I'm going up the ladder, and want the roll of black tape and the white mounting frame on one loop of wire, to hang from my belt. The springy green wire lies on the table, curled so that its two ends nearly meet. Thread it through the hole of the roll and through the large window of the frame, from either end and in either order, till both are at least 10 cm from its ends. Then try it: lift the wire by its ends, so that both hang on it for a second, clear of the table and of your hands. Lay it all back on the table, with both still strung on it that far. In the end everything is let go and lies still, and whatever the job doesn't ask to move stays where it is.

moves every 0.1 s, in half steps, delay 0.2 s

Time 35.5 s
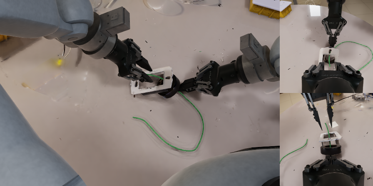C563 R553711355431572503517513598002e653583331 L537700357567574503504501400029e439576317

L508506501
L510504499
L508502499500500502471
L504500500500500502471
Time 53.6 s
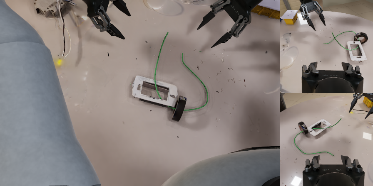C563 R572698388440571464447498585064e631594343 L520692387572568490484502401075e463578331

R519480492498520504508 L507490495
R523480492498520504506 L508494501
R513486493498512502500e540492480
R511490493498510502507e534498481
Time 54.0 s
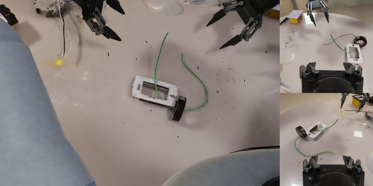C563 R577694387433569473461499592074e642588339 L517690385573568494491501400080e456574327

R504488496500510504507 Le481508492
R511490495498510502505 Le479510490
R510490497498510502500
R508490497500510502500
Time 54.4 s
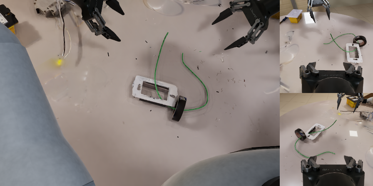C563 R579692386431568476467500594080e648586335 L517690385573568494491500400080e454574327

R508492497500508502500
R509490495498508502500
R506494497498506502500e519502488 Le485506492
R504496498e513504491 Le487506493
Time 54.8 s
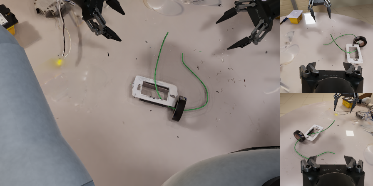C563 R580691386429567480473500596080e651585333 L517690385573568494491501400080e453575326

hold
hold
hold
hold
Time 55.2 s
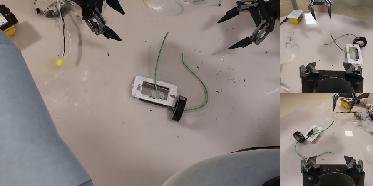C563 R581690386428567481474500597080e653585332 L517690385573568494491501400080e452576326

hold
hold
hold
hold
hold
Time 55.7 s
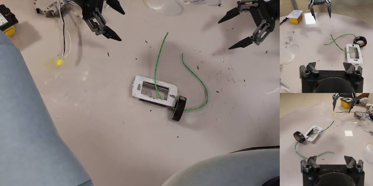C563 R581690386428567481474500597080e653585332 L517690385573568494491500400080e452576326

hold
hold
hold
hold
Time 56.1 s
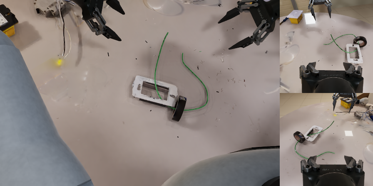C563 R581690386428567481474500597080e653585332 L517690385573568494491500400080e452576326

hold
hold
hold
hold
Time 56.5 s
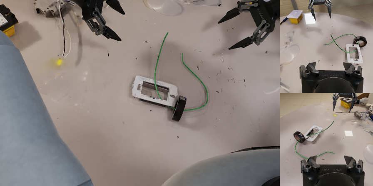C563 R581690386428567481474500597080e653585332 L517690385573568494491500400080e452576326

hold
hold
hold
hold
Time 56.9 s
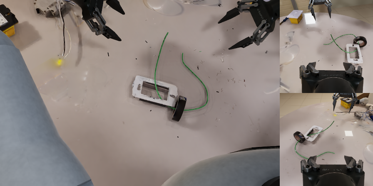C563 R581690386428567481474500597080e653585332 L517690385573568494491500400080e452576326

done
